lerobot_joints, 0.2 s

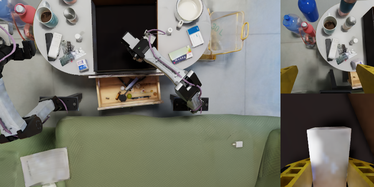R joints 50 124 103 -68 9 78, 291 -79 61, 12 -11 -99, -48 -88 4, 47. L joints 13 77 98 -82 6 11, 279 428 308, 48 0 -87, 1 -100 0, 94. Camera 151 2 1101, -8 -7 -99, 1 -100 7
{"right_j1.pos": 49.7, "right_j2.pos": 124.4, "right_j3.pos": 102.6, "right_j4.pos": -68.3, "right_j5.pos": 9.4, "right_j6.pos": 77.9, "right_grip.pos": 49, "left_j1.pos": 13.1, "left_j2.pos": 77.4, "left_j3.pos": 98.1, "left_j4.pos": -82.4, "left_j5.pos": 5.9, "left_j6.pos": 10.8, "left_grip.pos": 100}

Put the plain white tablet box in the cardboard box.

{"right_j1.pos": 50.0, "right_j2.pos": 125.0, "right_j3.pos": 101.4, "right_j4.pos": -64.9, "right_j5.pos": 9.5, "right_j6.pos": 77.1, "right_grip.pos": 44, "left_j1.pos": 13.1, "left_j2.pos": 77.4, "left_j3.pos": 98.1, "left_j4.pos": -82.4, "left_j5.pos": 5.9, "left_j6.pos": 10.8, "left_grip.pos": 100}
